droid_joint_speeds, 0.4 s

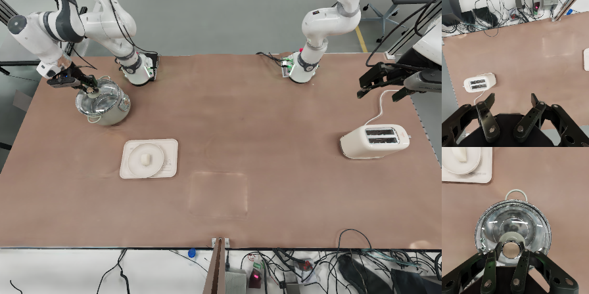R joints 2 -53 -39 -171 -35 121 -11, 240 -670 186, 0 0 -100, 13 -99 0, 46. L joints 5 -3 -15 -86 1 86 -1, 533 448 515, 3 1 -100, -13 -99 -1, 84. Camera 827 29 935, -34 -2 -94, 0 100 -2

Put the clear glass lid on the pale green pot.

[0.00, -0.02, 0.01, 0.00, 0.00, -0.01, 0.00, 0.00, 0.00, 0.00, 0.00, 0.00, 0.00, 0.00, 0.00, 0.00]
